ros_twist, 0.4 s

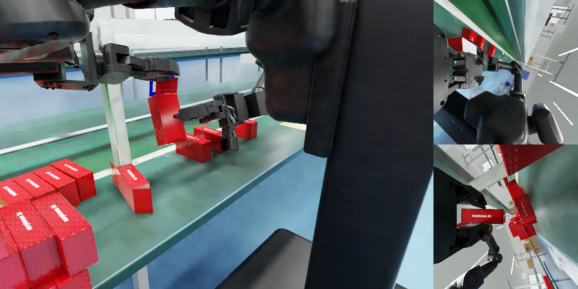R 249 138 168, 9 99 7, -92 5 39, 40. L 221 157 286, -13 -98 -18, -92 5 39, 0. Camera -286 584 375, 60 -70 -38, -76 -65 1

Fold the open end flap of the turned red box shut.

right_twist: {linear: {x: 0.001, y: -0.001, z: -0.002}, angular: {x: 0.00, y: 0.00, z: 0.00}}
right_gripper: {position: 0.000}
left_twist: {linear: {x: 0.101, y: 0.000, z: -0.085}, angular: {x: 0.00, y: 0.00, z: 0.00}}
left_gripper: {position: 0.000}
